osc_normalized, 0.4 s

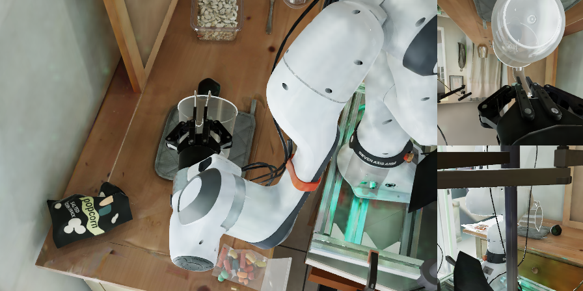R 384 134 179, 27 -94 -20, 96 29 -5, 16. Camera 172 698 1122, 14 -47 -87, -96 -29 0

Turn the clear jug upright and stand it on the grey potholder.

[-0.002, -0.008, -0.133, -0.002, -0.014, 0.003, 0.99]
